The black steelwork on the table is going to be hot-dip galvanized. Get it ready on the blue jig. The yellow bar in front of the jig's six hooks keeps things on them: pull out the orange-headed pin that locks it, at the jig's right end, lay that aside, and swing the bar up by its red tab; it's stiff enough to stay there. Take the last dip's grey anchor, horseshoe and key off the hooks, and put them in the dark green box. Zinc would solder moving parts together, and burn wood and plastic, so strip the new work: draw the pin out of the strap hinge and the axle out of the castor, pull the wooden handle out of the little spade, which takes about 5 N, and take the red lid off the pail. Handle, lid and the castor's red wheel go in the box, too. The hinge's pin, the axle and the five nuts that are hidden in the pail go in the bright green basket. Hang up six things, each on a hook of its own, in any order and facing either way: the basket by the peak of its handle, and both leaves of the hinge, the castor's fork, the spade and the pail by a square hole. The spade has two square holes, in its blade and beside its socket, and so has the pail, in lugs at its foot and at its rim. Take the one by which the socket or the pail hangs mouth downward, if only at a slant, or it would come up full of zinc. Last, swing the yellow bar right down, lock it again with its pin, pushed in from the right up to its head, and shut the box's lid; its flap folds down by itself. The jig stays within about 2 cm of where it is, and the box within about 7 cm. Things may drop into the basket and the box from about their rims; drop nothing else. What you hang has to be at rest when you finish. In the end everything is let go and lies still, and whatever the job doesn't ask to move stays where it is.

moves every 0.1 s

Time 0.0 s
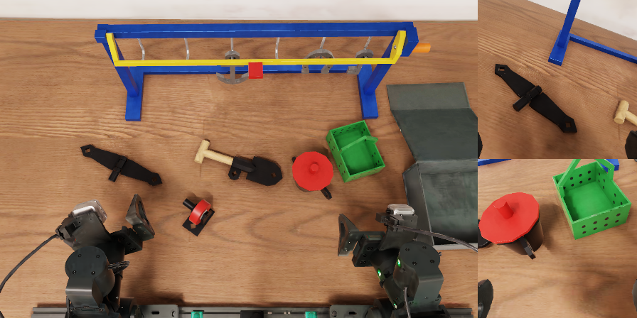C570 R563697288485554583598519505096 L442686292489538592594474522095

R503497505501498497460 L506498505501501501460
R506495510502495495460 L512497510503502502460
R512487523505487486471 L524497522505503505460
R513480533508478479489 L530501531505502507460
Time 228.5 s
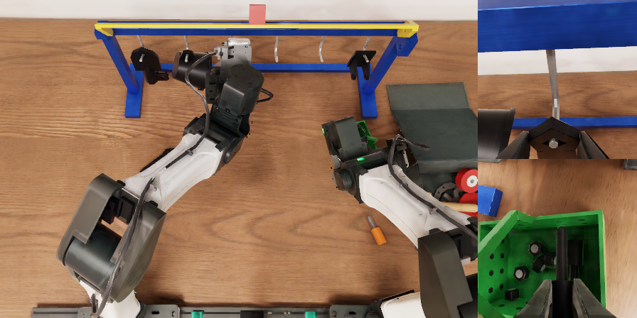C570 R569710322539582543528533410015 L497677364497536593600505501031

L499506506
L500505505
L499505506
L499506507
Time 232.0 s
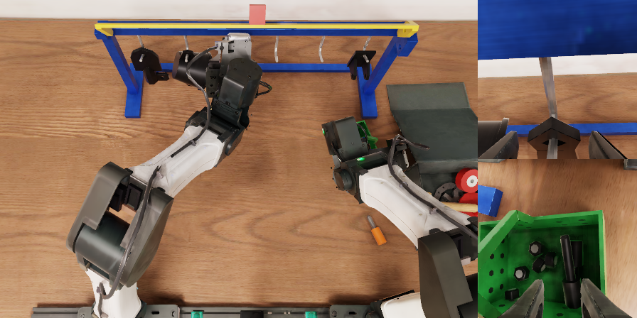C570 R569710322539582543528534410026 L497679369497536593600505501046

L499502499
L499502498
L499502498
L499502499
L499502499
R499494498 L501500491
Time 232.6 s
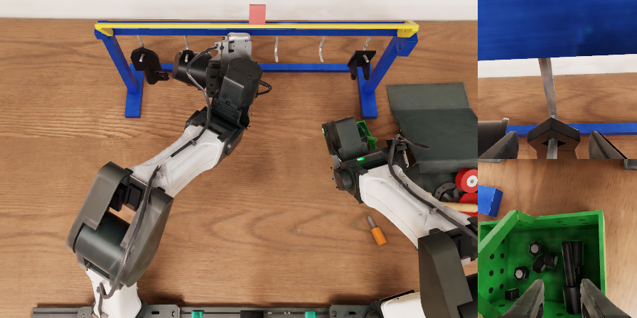C570 R569710322539582542528533410026 L497679369497537593600506501046

R498489495 L503498484499500500500
R495474490 L501494468498500502515
R493462487 L497490453497500504515
R493462490501494502500 L485496442489504512508
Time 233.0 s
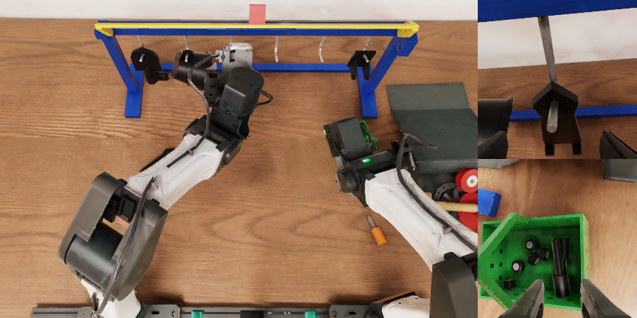C570 R568702317539582541529531409026 L497680360497542591599510499061

R496468494500488503500 L473504441483506520500
R500485496496475503540 L464515444477510525500
R501497499492464503540 L464522448473514526500
R501508497493456500540 L464526454470517523500
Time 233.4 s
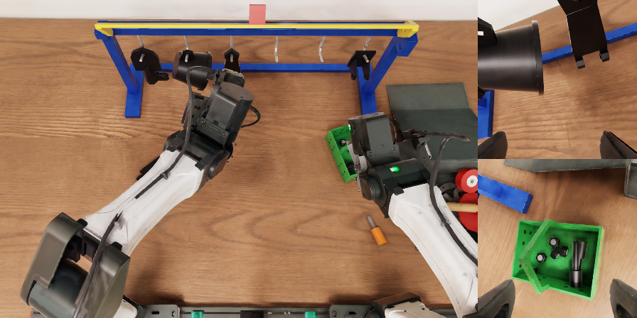C570 R569693318530581550541536416066 L487684345491562578594531486061

R498517492492450497530 L463527458469520521500
R495518491496448494519 L465526464467522516500
R494516492500447492505 L467521470466524511500
R492515492504447489500 L469518481467526504500
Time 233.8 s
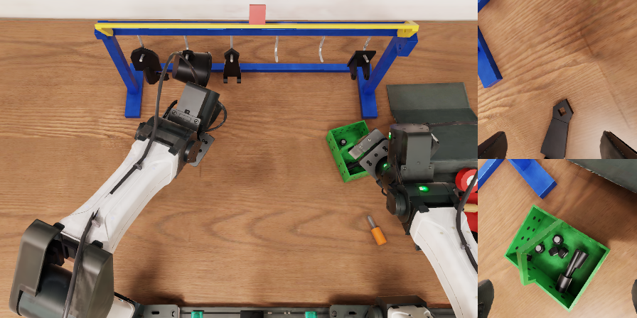C570 R573694319509579561577533446095 L469695330485589544580537452061

R491515492507448488500 L471524487465527500500
R490514492511450485500 L472530491465527496500
R490514492513451483500 L475529496467527492500
R489513491514455482500 L487529500478521491500
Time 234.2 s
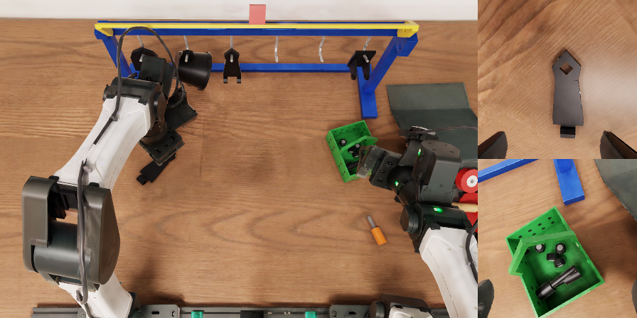C570 R575695320496569572595525482095 L457703327491599510570514429061

R488512491514458481500 L498532502488516491500
R487514492513464483500 L505526497494511494500
R487516493512468485500 L507520496497507496500
R485528494506477491500 L505512493498503497500
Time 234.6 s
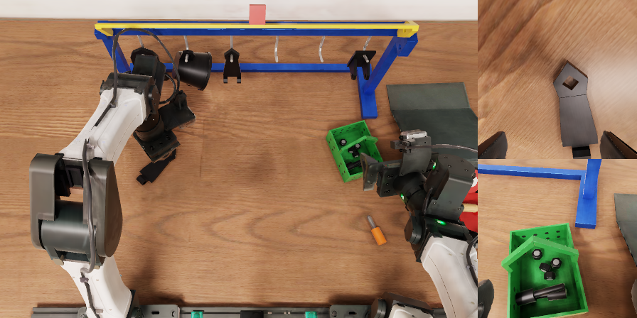C570 R576695321485557581599503516095 L455711330497600504561504421061

R483540494500483496500 L504510489496502498500
R484540493496489500500 L503510486495501499500
R486534491495492502500 L502510486495501499500
R488523490495494503500 L502509486495500499500
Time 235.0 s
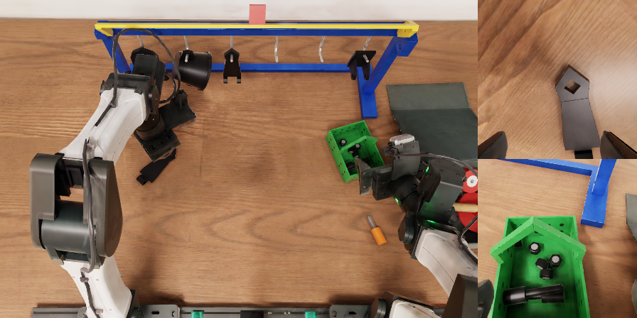C570 R576703322481555581597496525095 L456711331498600505560505420061

R488517490495495503500 L502509486495500499500
R488514490496495504500 L502509486495500499500
R488514490496495504500 L502509486495500499500
R488514490496495504500 L502510486495500499500
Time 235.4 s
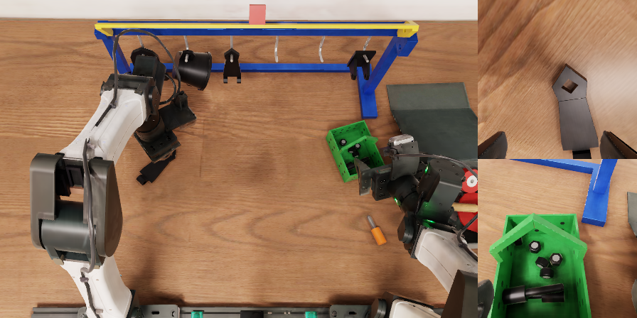C570 R575703322481555581597496526095 L456711331498600504560504420062

R488514490496495504500 L502508489496500499500
R488514490496495503500 L502505493
R488514490496495503500 L501503494
R488514490496495503500 L501503494
R488514489496495504500 L501503494
R488514489496495504500 L501503495
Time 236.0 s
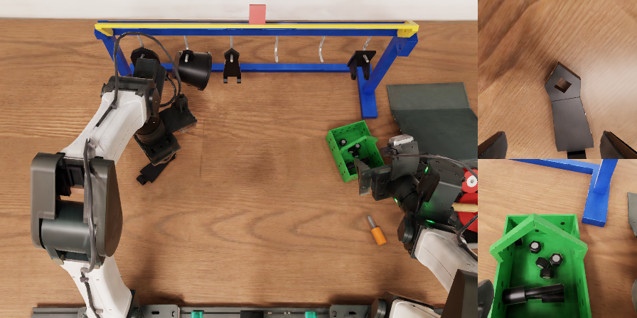C570 R575704322480555581596496526095 L456712329499600502560502420062

R488514490495495504500 L501503495
R488513490496495503500 L501502496
R489513490496495503500 L501502496
R489513490496496503500 L501502496
R489513490496496504500 L501501497
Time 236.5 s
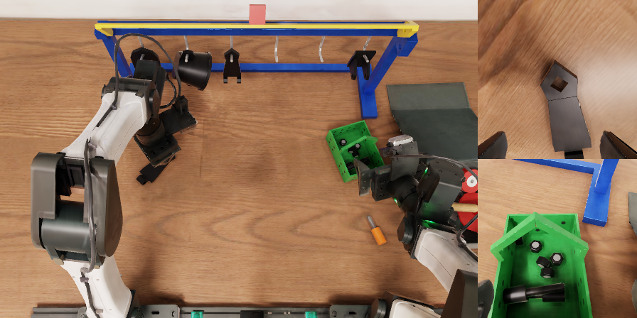C570 R575704322480555581596496526095 L456713328499600501560501420062

R489513490496496504500 L501501498
R489513490496496504500
R489513490496496504500
R489513490496496504500
R490511492496496503500
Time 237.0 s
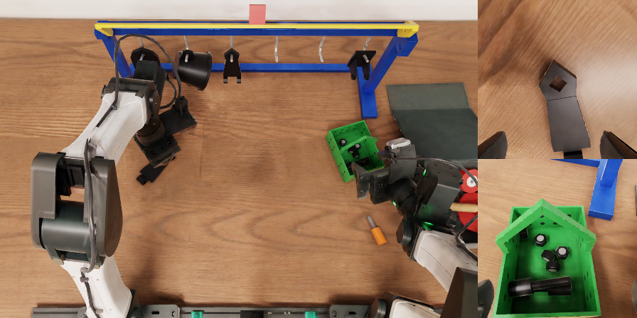C570 R574706321478556580596498528095 L456713328499600501560501420062

R492506496498497502500
R495503498
R497503498
R498502498
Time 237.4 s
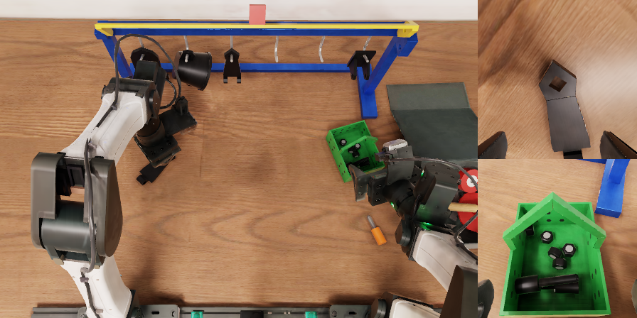C570 R573706320476557579596499529095 L456713328499600501560501420062

R498502499
R498502499
R498502499
R498501499
R498501499
R499501499
R499501499
L502503500500497500500
L505506500500494500500
R499501499 L506513500500487500500
L508520501501483499500
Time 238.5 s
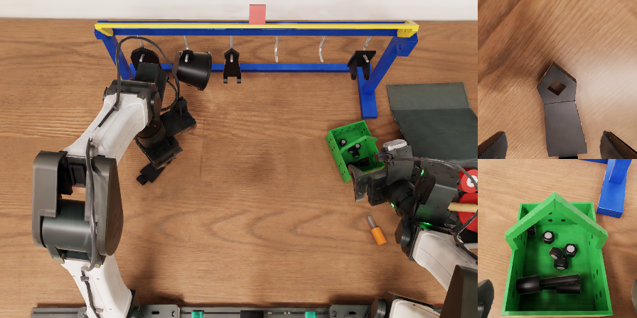C570 R573707320476557579596500530095 L456716328499600501565501424062

L507526500500486500500
L505529500499490500500
L503523500500494500500
L502516501500497500500
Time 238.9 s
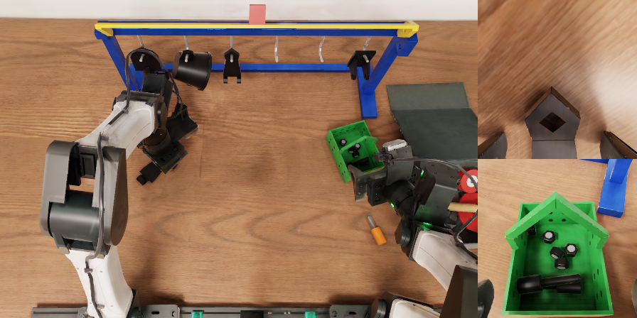C570 R573707320476557579595500530095 L457724327499600500572501431062

L502507501
L503504503
L502504503501500500460
L502504503501500500460
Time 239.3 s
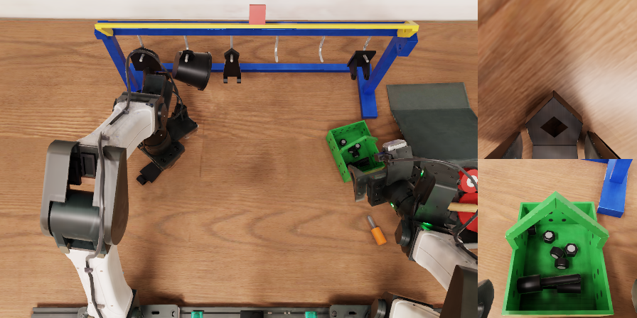C570 R573707320476557579595500530095 L457724328499600501573501432041

L503504500500500500460
L503504500500500500472
L503504500500500500472
L503504500500500500472
L503504500
L503504500
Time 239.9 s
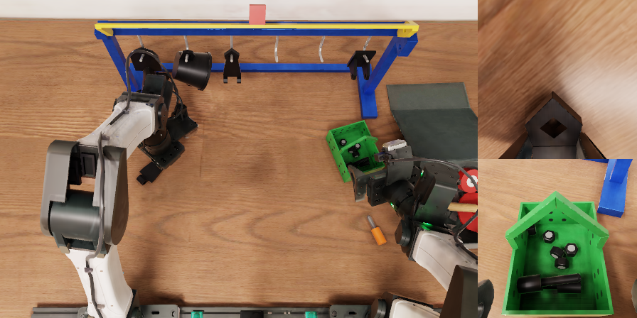C570 R573707320476557579595500530095 L457724328499600501573501432028

L503504500
L502504499
L502504499
L502504499
L502503500
L502504499
R499503501 L502497499
R499506501 L502490499
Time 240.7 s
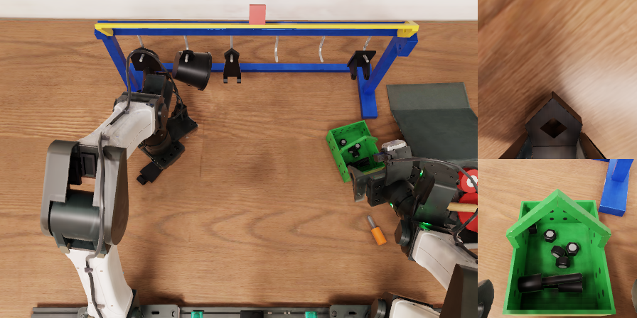C570 R572707320475557578595500530095 L457724328499600501574501432028

R498508502 L502477499
R498509503500500500500 L503464501
R499508503 L516453513512499503490
R501507503 L531443530526497506490
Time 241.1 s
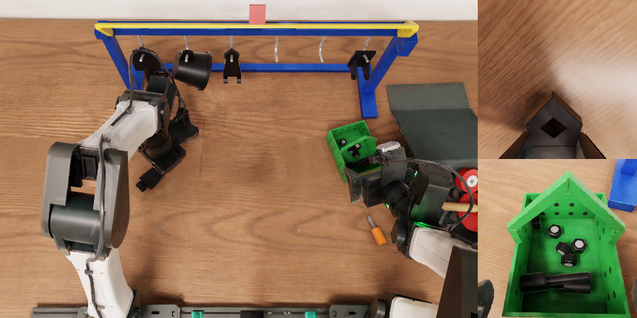C570 R571711320474558577595501532095 L460721324498600497573500432028

R502503503 L546435537538492507490
R502500502 L550435534542487508490
R502498502 L547440527542481505490
R503498503 L543443525543478501490
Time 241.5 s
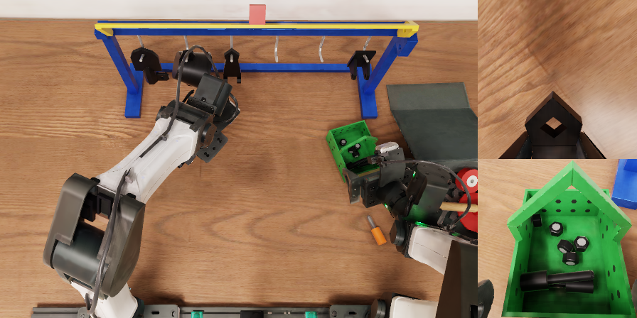C570 R570712320473558577595501532095 L483706335495592539576529441028

R503498503 L539442525543476495490
R503498503 L537439525544475490490
R503498503 L536437524542475484490
R503498502 L535437522540475480490
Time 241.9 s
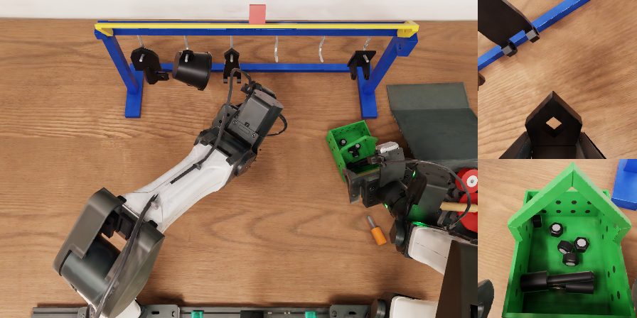C570 R570712320473558577595501532095 L502693343498568573588536470028

R503498502 L532439521537476476490
R503498502 L531445520534478474490
R503498503 L525457518527480476490
R503498503 L522462516522483477490
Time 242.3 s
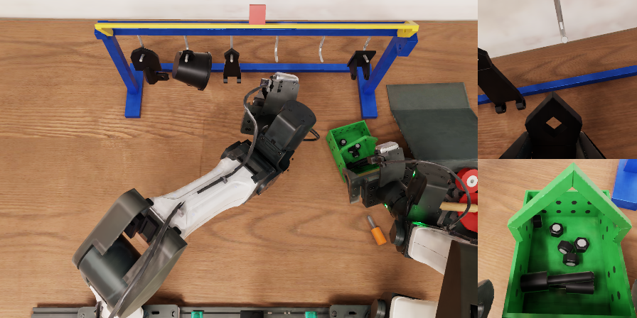C570 R570712320473558577595501532095 L517681348500541591598516493028

R503498502 L513467522518487481490
R503499502 L506469528515491485490
R504498502 L498478526510494492490
R504499502 L496483522506497496490
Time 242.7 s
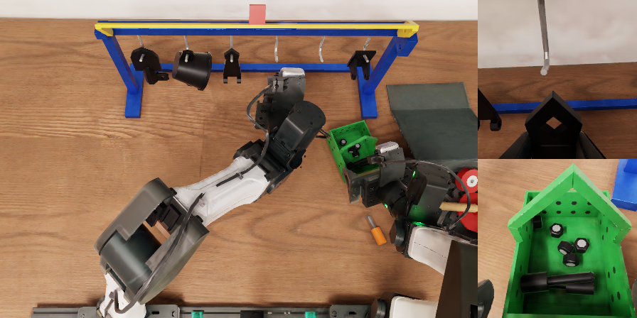C570 R570711320473558577595501532095 L522680352501532595600503498028

R504499502 L494480518505497497490
R503498502 L496476515505498497490
R503499502 L498473512506498497490
R503499502 L499474511506498497490
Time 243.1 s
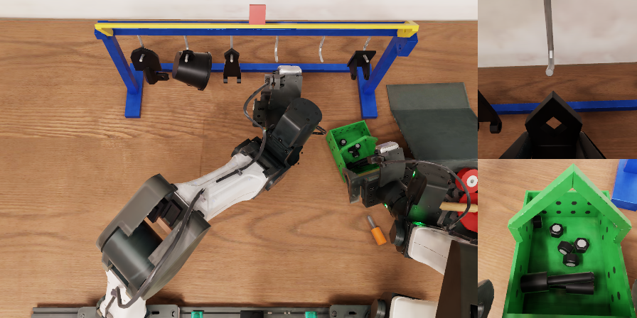C570 R570711320473558577595501532095 L521681354500532595600502499028

R504499502 L498475510505497497490
R504499502 L497476510505497498490
R503499502 L497476510505497498490
R503499502 L497476510505497498490
R503499502 L497476510505497498490
R504499502 L497476510505497498490
R504499502 L497476510505497498490
R503499502 L497476510505497498490
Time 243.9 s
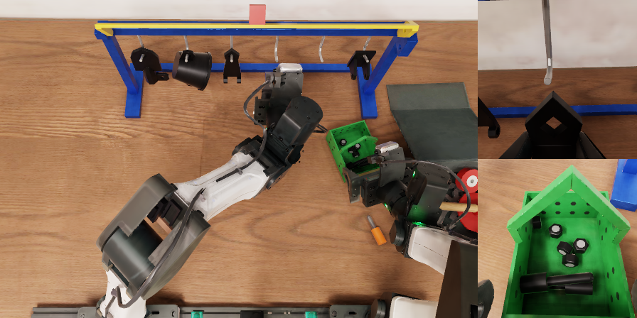C570 R570711320474558577595501532095 L521680355501531595600501499028

R503499502 L496480508504498499490
R503499502 L495488505502498500490
R503499502 L496492502
R503499501 L497492501
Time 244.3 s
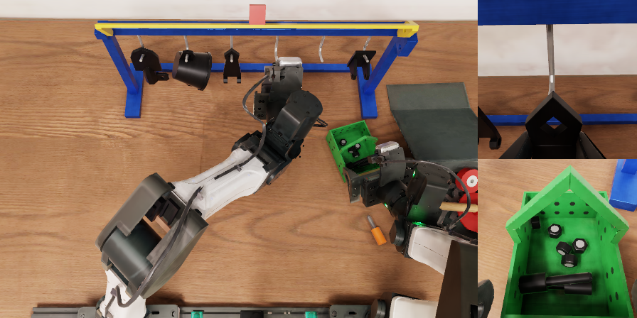C570 R571711321474558577595500532095 L521677357500529596600500500028

R502499501 L497493501
R502499501 L497493501
R502499501 L497493501
L497493501
L497493501
R501499501 L498493501
L498494500
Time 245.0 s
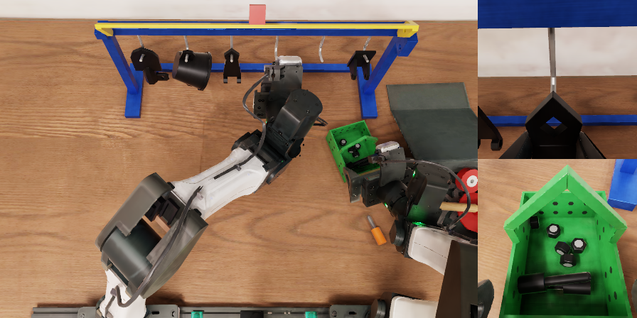C570 R571711321475558578595500531095 L521676357500529596600501500028

L499495500
L499496499
L499496499
L499496499
L499496499
L499496499
L499496499
L499496499
L499498501
L499499504
L499500505
L499501506
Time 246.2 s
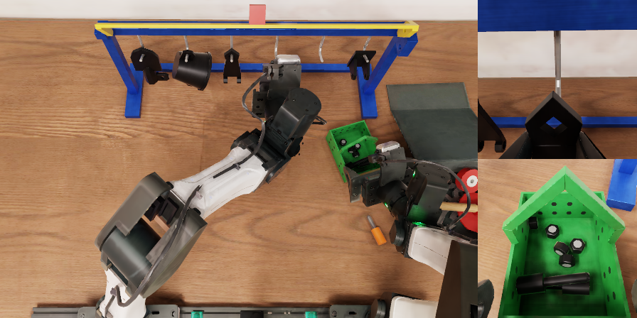C570 R571711321475558578595500531095 L520676357499528596600501501028

L501501505
L503502504
L504503503
L504503502
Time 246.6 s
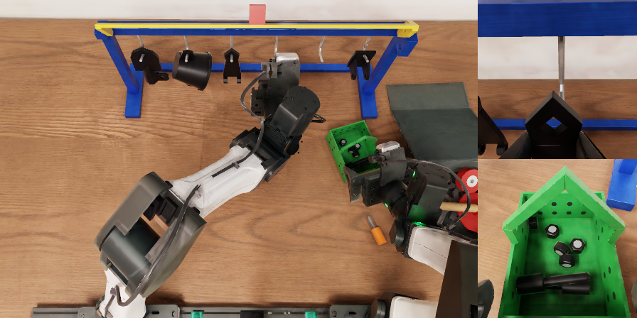C570 R571711321475558578595500531095 L519675358498528596600501502028

L504504502
L504504502
L504504502
L504504502
L504504502
L503505502
L503506501
